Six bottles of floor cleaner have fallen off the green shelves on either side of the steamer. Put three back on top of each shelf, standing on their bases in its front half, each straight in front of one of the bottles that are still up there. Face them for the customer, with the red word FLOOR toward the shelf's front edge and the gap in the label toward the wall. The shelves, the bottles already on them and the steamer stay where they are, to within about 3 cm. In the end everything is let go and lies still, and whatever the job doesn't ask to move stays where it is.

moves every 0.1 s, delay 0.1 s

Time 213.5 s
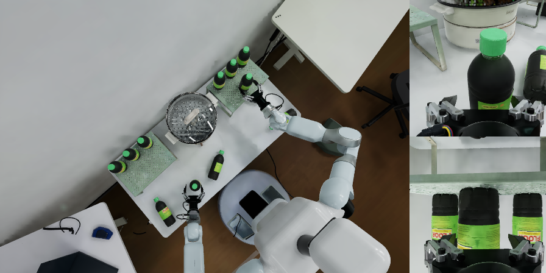C583 R554841369438508578421500438089e673793273 L479880222496558581600500505090e485786089

R503499503497490496500 L504498501500482499500e513517496
R504498505497490496500 L505499501500482498500
R502495504498489497500 L503498501500482499500
R504497505498490496500 L504499501500482499500
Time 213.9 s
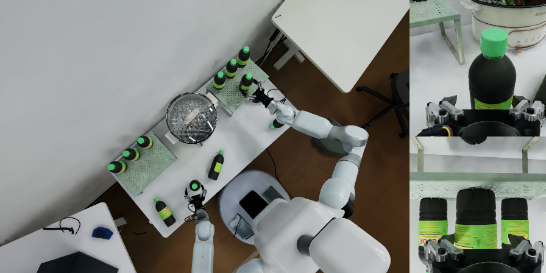C583 R554842367426515566433500425089e677788274 L478880221473559576594500533090e490792088

R502497505498490495500 L503498502500482499500
R502496505499495497460 L503498502501482499500
R503496506500500500460 L503498502501482499500
R500499502500500500460 L503499501500482499500
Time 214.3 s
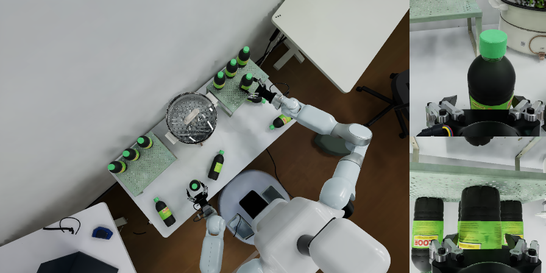C583 R555841368421521557442501419072e678784275 L478880221454559566582500557090e496803090

R499499500500500500460 L502499501500482499500
R499499500500500500460 L503499502501490499460e519522508
R499499500500500500460 L503499503501497499460e510509502
L499500499500499500460
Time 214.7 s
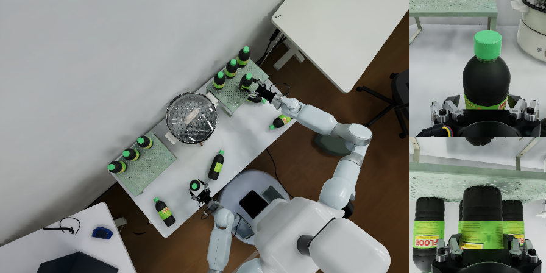C583 R555841368421521557442501419064e678784275 L479880221443560556570499572072e503813094

L499500499500500500460
L499500500500500500460
L499500500500500500460
R498489499500502500490
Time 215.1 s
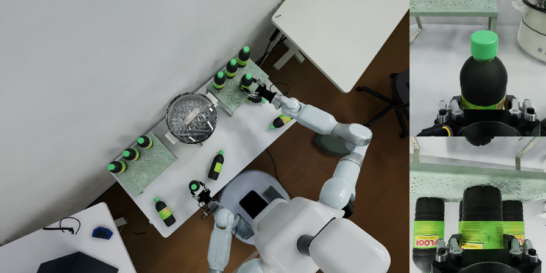C583 R555841368421521557442501419064e678784275 L479880221443560556569499572064e504814094

R496479499500503500490
R491477496501507501490
R489477498503512502490
R485485492502512503490 L495486504500504501490
